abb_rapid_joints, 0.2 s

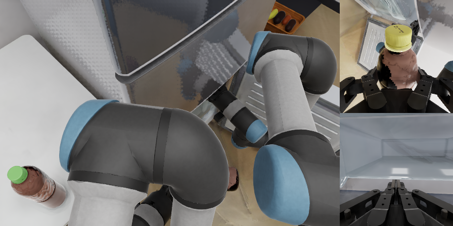R joints -235 21 79 -282 -41 181, 541 -460 -149, 99 -10 1, 10 99 0, 1. L joints -233 -7 126 -268 -116 -98, 305 -116 -29, 11 -88 -45, 43 -37 82, 61. Camera 187 59 757, 33 -33 -89, -71 -71 0
T_ROB_R: MoveAbsJ [-234.8,21.5,79.0,-281.7,-41.1,180.7], vmax, fine, tool0;
T_ROB_R: g_MoveTo 1.3;
T_ROB_L: MoveAbsJ [-233.3,-7.2,125.6,-268.1,-116.3,-98.0], vmax, fine, tool0;
T_ROB_L: g_MoveTo 61.4;

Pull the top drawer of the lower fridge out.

T_ROB_R: MoveAbsJ [-238.0,21.7,83.4,-283.3,-38.9,178.9], vmax, fine, tool0;
T_ROB_R: g_MoveTo 0.0;
T_ROB_L: g_MoveTo 21.7;
